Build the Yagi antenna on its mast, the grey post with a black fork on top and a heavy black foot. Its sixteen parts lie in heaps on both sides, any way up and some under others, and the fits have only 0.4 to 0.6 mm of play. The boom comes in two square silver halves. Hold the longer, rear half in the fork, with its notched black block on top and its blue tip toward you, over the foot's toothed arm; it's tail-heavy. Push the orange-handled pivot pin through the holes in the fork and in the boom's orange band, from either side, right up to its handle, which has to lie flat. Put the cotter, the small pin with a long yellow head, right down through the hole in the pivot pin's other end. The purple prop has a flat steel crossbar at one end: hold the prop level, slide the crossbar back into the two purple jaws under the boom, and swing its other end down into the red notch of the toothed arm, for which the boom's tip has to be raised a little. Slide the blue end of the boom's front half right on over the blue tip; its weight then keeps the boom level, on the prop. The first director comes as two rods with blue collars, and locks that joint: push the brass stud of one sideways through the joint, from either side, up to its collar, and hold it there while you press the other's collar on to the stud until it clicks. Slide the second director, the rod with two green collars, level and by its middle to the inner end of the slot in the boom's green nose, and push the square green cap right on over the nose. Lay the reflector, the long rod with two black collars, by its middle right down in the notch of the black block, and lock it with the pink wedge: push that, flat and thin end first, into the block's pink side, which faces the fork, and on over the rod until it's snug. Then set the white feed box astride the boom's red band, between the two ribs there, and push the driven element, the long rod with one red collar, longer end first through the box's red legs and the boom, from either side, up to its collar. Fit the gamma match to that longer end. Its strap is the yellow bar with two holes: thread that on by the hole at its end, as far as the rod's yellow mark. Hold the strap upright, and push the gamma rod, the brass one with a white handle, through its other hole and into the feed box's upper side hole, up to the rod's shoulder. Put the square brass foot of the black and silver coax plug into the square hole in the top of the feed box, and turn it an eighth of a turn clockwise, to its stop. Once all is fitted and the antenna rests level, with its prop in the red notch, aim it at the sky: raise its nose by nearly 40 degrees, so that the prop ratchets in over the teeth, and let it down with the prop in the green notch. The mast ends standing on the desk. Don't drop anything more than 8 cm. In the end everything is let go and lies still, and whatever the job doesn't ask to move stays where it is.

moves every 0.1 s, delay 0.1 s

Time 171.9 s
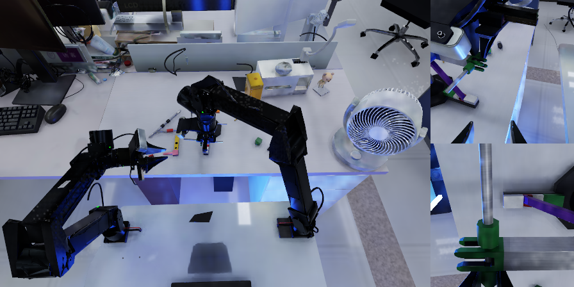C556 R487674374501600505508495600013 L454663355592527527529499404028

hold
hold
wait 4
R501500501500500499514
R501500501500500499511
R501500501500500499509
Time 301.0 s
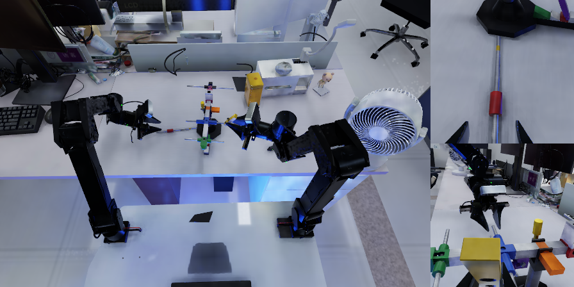C556 R502658386405501531531492595016 L436693406582554515519499402035

L498502499
hold
hold
hold
hold
hold
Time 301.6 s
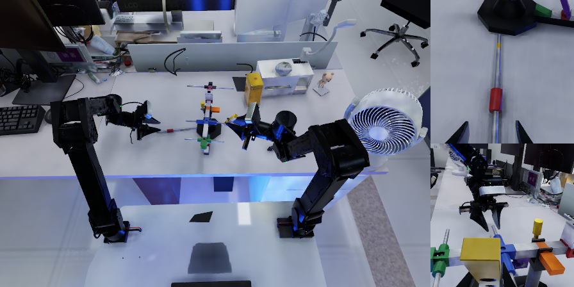C556 R502658386405501531531492595016 L436694406583554516519500402035

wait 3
L508510501
L515520503500501501500
L521523504
L522520505
L517514505
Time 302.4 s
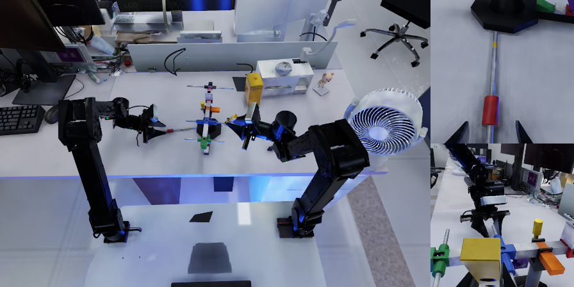C556 R502658386405501531531492595016 L442701406583553515518499402035

L513512505
L506507504500500501464
L502504502500500502464
L499502501500500502478
L499501501501500502487
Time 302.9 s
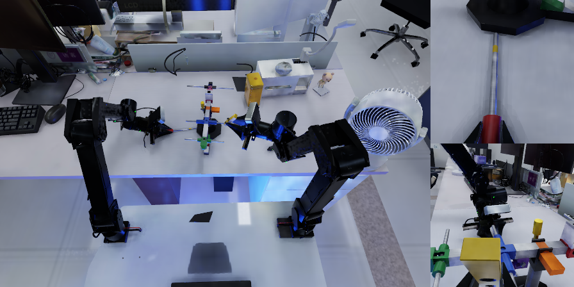C556 R502658386405501531531492595016 L446704407583553515518499402013

L500501501501500502487
L499501501501500502487
L499488501
L499476500
L500466500
L501464499
L501478498
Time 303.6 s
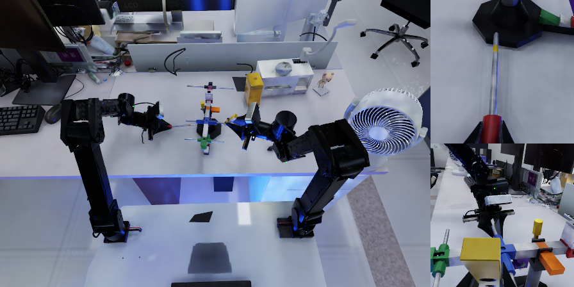C556 R502658386405501531531492595016 L445694408582555515518501402013

L501490498
L501498499
L501498499
L501498500
L501498500
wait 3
R503504511499498495490 L504487511509504499490
R507507522497496491490 L507476521519508499490
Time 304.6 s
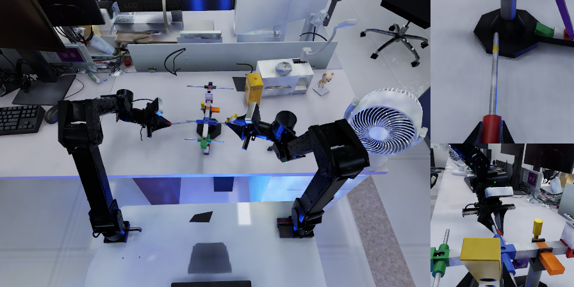C556 R502658386405502530530492595016 L446690409582555516517502402013

R509512528495496489490 L511467531528513498490
R508516527494495489490 L513464533532515498490
R508516525494495489490 L513466531530515498490
R508514523494495489490 L512470527528514499490
R508513521494494490490 L515483515518509499490
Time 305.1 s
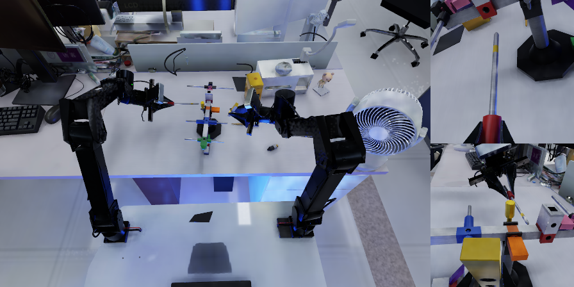C556 R506662401405520524523492597016 L451674425586546522498546411013

R508512520494494491490 L518494505509505499490
R508511520494494491490 L513500501503502499490
R508510519494494491490 L505500501
R509510518494494491490 L499501502
R510511517494494491490 L499501502
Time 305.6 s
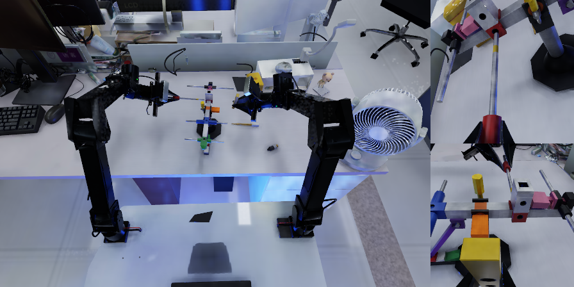C556 R509666414408536515515496599016 L455672426587544521494553415013

R510511518494494490490
R509511519494494489490
R499509511495496492490
R489506503496497496490
R489502499497498499490
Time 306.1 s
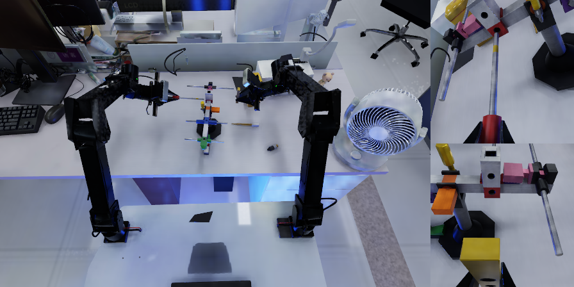C556 R511670422413549508508499600016 L455672426587544522495553415013

R494500498
R499500498
hold
hold
hold
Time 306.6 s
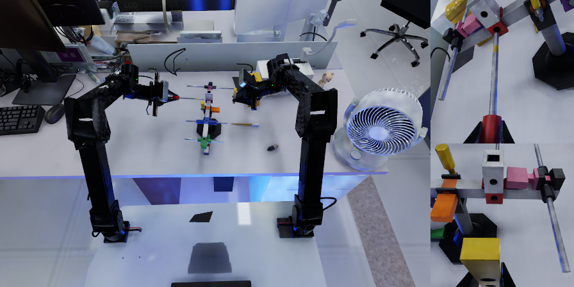C556 R509670422413549506507500600016 L455672426587544522495553415013

hold
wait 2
L501499499
hold
L502499499
L504499499
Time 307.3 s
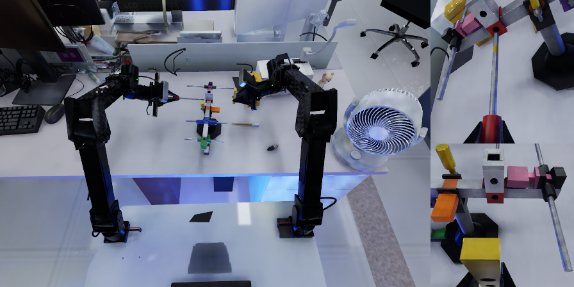C556 R509671422413549506507501600016 L455672426587544522495553415014

L504499499
L504498500
L503497500
L502497500
L501498500
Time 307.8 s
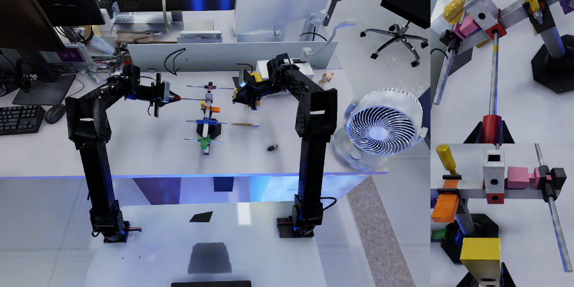C556 R509670422413549505507501600016 L456673426587543521495552415014

L502498500
L502498500
L502498500
L503498500
L503498500
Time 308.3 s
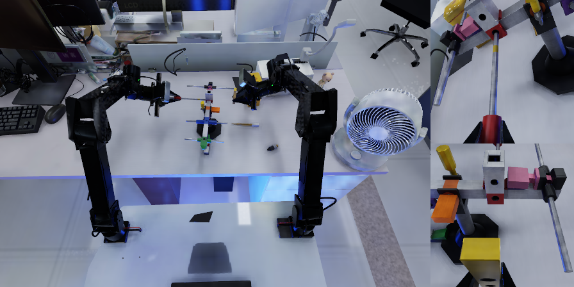C556 R509670422413549505507501600016 L457672426588543521495553415014

L503499500
L503499500
L502500500
hold
hold
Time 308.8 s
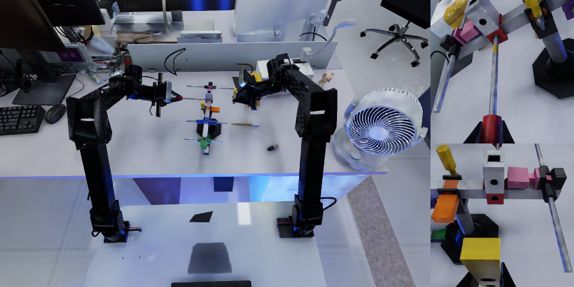C556 R509670422413549505507501600016 L458672426588543521495553415014

hold
hold
hold
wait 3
L504500500
L509500499
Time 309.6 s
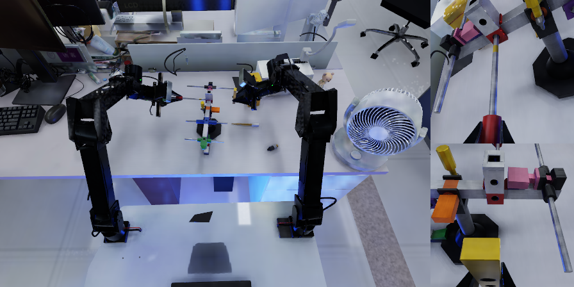C556 R509670422413549505507501600016 L459672426587544522495553415014

L512500499
L512500499
L511501499
L511501499
L512501499
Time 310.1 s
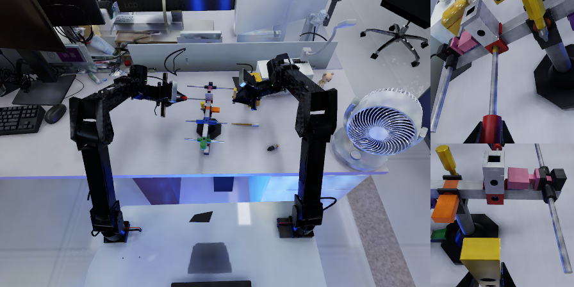C556 R509670422413549505507501600016 L464672425587544522495553415013

L512500499
L511500499
L511501499
L512501499
L512500499
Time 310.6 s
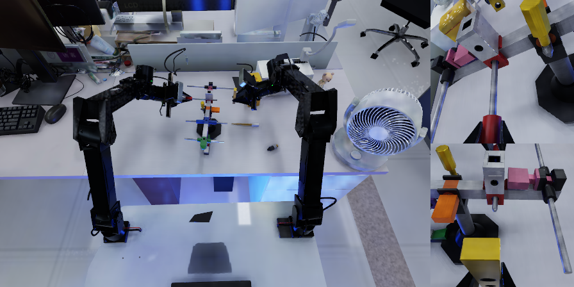C556 R509670422413549505507501600016 L469672425587544522495553415013

L512500499
L511501499
L511501499
L512501499
L512500499
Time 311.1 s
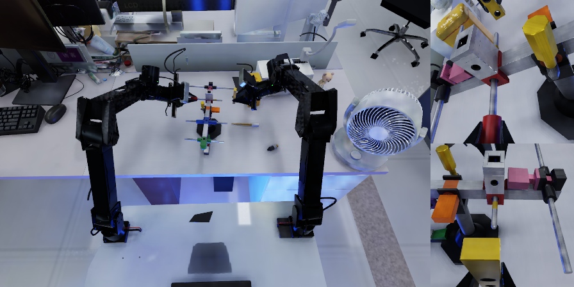C556 R509670422413549505507501600016 L474672425587544522494553416013

L512501499
L508501500
L507501500
L507501499
L509501500
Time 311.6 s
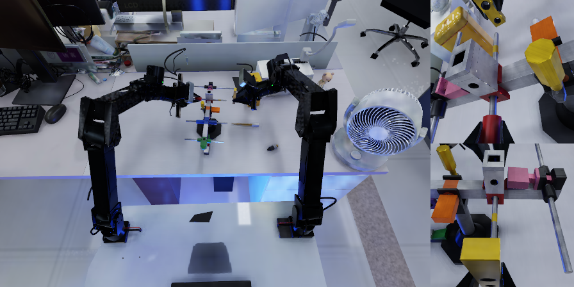C556 R509670422413549505507501600016 L478672424587545523495553415013

L509501499
L509501499
L509501499
L507501500
L505501500
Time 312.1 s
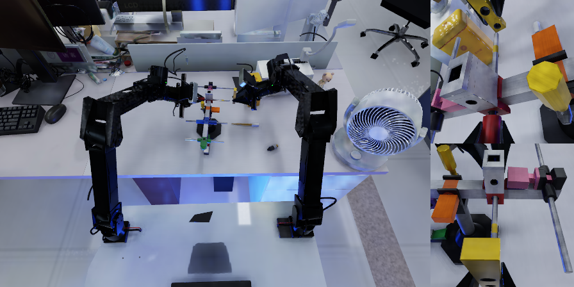C556 R509670422413549505507501600016 L481672424586545523495553415013

L503501500
L502501500
L502501500
hold
hold
hold
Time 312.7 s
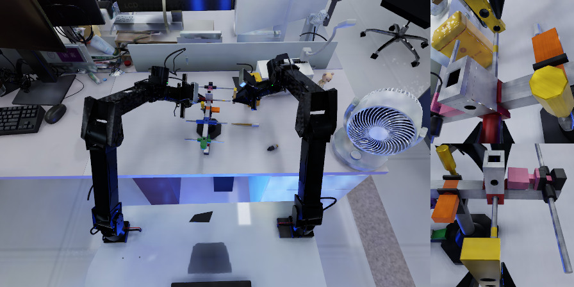C556 R509670422413549505507501600016 L482673424587544522495553415013

hold
L500500500500501499490
R499501501
R497500501
R496500501
R496500501
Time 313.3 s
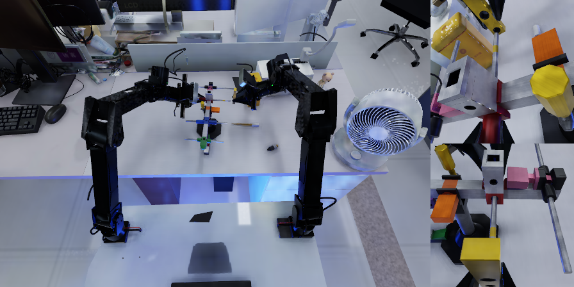C556 R509671422413549505507502600016 L482673424587544522494553415013

R496500501
R497500501
R497500501
R498501501
R498501501
